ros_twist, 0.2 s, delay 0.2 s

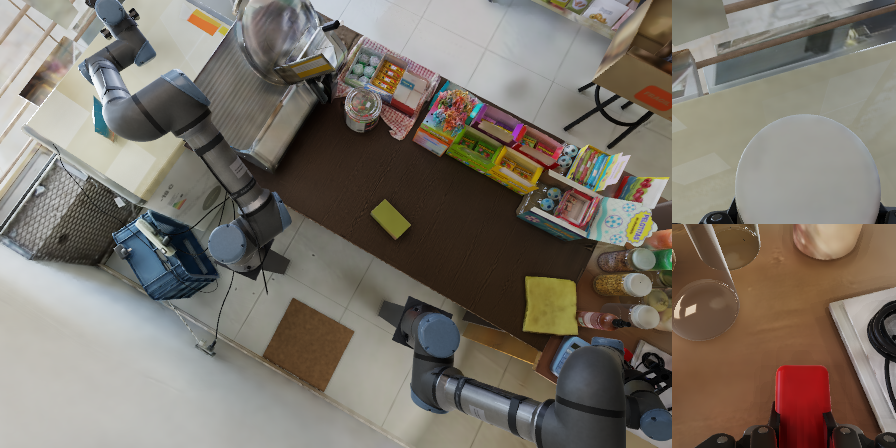R 161 -962 39, 49 -19 -85, -37 -93 0, 27. L 567 1068 91, 26 51 -82, 89 -46 0, 71. Camera 12 -10 1330, 15 6 -99, 39 -92 0

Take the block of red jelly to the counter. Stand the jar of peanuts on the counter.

right_twist: {linear: {x: -0.068, y: 0.161, z: 0.166}, angular: {x: 0.00, y: 0.00, z: 0.00}}
right_gripper: {position: 0.000}
left_twist: {linear: {x: -0.037, y: -0.179, z: 0.237}, angular: {x: 0.02, y: 0.02, z: -0.20}}
left_gripper: {position: 0.031}
